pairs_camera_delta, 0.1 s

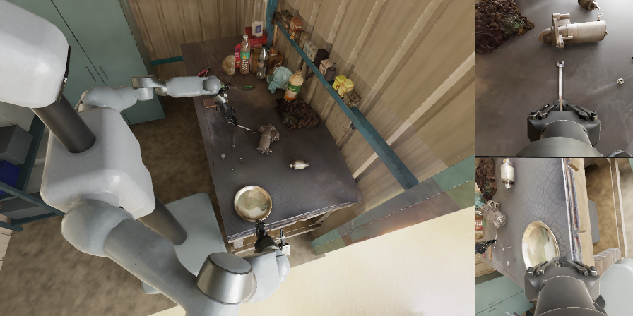R 91 297 973, -11 -21 97, 11 97 22, 6. L -6 -217 1314, 51 66 56, -44 75 -48, 8. Camera 995, 0 -54 -84

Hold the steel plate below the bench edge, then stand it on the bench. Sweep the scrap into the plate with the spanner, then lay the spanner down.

R: position x=-1 y=+1 z=+1 rotation rx=+0.0 ry=-0.1 rz=+0.1 grip=-6 | L: position x=-1 y=+4 z=+1 rotation rx=-0.3 ry=-0.4 rz=+0.2 grip=-8
